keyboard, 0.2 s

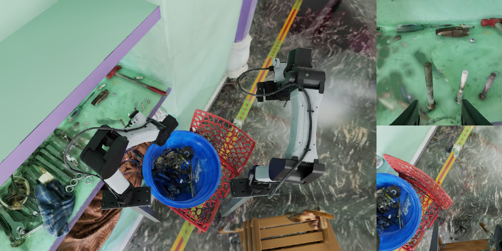R 302 641 489, -4 88 48, 100 2 6, 98. L -260 831 470, -77 32 56, 58 -2 81, 37. Camera 946, -1 87 49, 100 1 0

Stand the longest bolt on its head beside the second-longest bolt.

-
